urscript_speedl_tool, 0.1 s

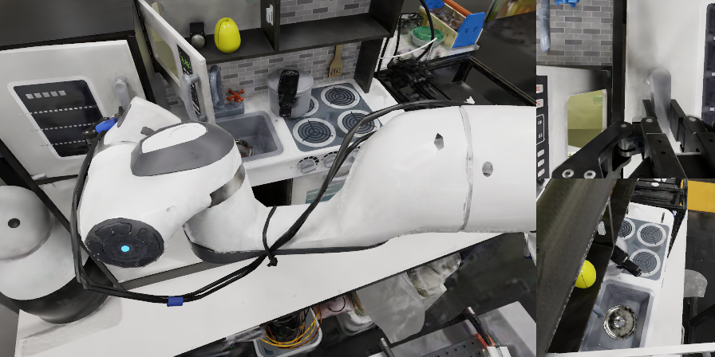R -243 378 469, -32 26 91, -94 1 -34, 18. Camera 1151, 0 77 64, 100 0 0

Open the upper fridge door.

speedl(in_tool([0.019, 0.042, -0.081, -0.24, -0.05, -0.06]), a=5)
rq_move(255)
